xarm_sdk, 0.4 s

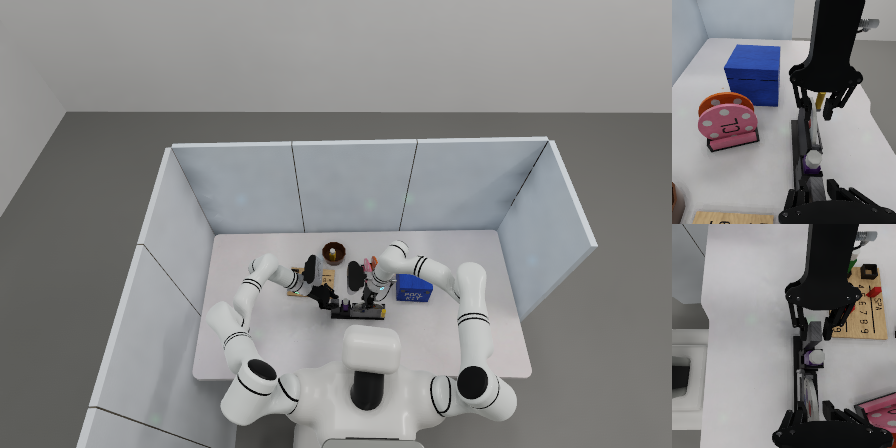R 365 -21 121, -1 22 -98, 100 0 -1, 25. L 377 81 98, -1 -66 -75, -100 -1 2, 29. Camera -181 45 1381, 57 3 -82, 2 -100 -2
right.set_servo_cartesian([365.1, -20.6, 120.9, -179.7, -12.6, 90.0])
right.set_gripper_position(339)
left.set_servo_cartesian([377.1, 81.3, 97.8, 178.3, -41.0, -88.3])
left.set_gripper_position(395)

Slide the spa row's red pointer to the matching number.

right.set_servo_cartesian([360.6, -55.1, 181.5, -179.7, -26.5, 89.0])
right.set_gripper_position(353)
left.set_servo_cartesian([402.6, 98.4, 127.9, 179.7, -39.4, -75.7])
left.set_gripper_position(407)
